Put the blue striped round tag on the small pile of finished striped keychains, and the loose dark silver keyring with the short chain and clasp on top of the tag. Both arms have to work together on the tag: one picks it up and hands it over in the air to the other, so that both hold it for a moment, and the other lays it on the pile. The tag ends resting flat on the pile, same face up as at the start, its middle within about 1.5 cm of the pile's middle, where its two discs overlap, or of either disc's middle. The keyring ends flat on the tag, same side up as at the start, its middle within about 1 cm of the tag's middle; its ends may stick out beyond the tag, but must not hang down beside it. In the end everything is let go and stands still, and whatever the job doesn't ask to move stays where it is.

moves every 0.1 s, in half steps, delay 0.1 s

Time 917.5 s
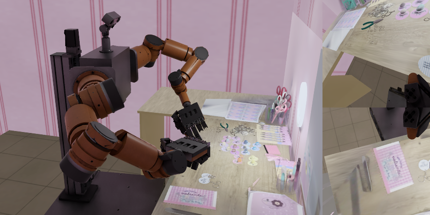C520 R524681567486597518405491471050e455605472 L547708698520592533571510430050e563605783 E500537

L491498497
L491498497500502500500
L491500497
L493500497
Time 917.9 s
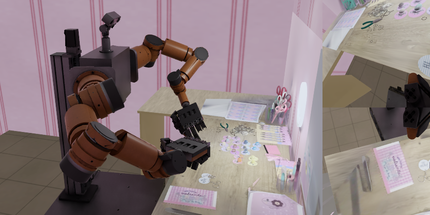C520 R524681567486597518405491471050e455605472 L545708697520592533571510430050e563605781 E500537

L493500497
L496500499
L496500499
L494500499
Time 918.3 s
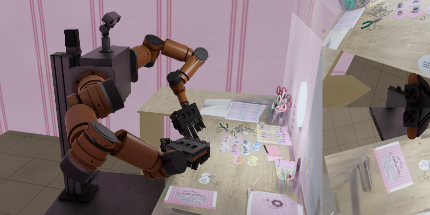C520 R524681567486597518405491471050e455605472 L544708697520592533570510430050e563606781 E500537

L494500499
L496500499
L496500499
L494500499
